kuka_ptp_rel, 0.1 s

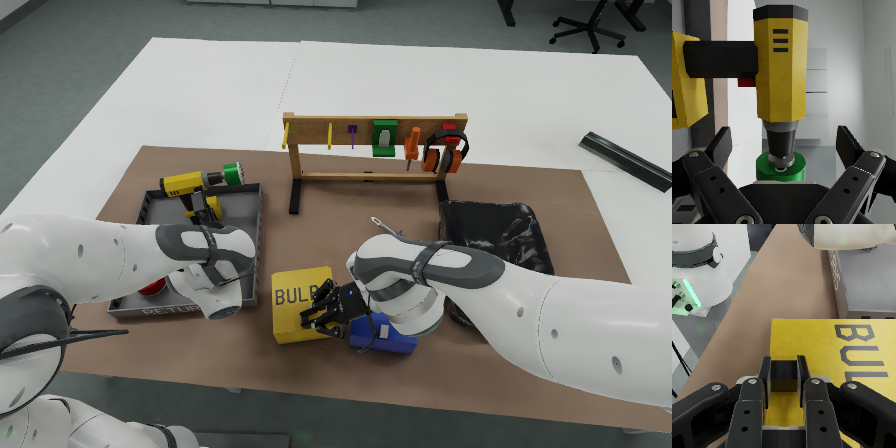R joints 26 3 23 -137 89 141 -127, 286 108 111, -19 80 -57, 97 23 1, 23. L joints -19 -1 2 -153 138 110 107, 574 429 160, 90 44 1, 0 0 100, 88. Camera 17 7 866, 58 7 -81, 10 -100 -1

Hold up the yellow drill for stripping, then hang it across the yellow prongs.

R: PTP_REL {A1 -0.02, A2 -0.01, A3 0.07, A4 -0.01, A5 0.00, A6 0.03, A7 0.04}
R: GRIP(0.0)
